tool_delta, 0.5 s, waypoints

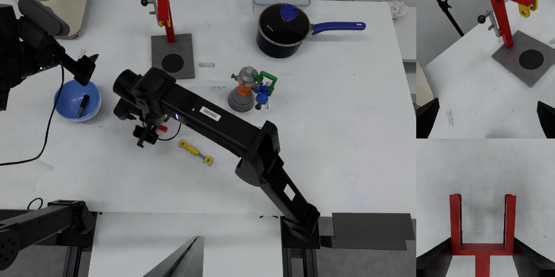R -139 716 275, -16 99 7, 40 0 92, 58. L -276 497 379, 30 63 72, 77 29 -57, 87. Camera 769, 1 95 31, 100 -1 0

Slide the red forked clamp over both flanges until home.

R517537479519512571459 L464562495518499507447
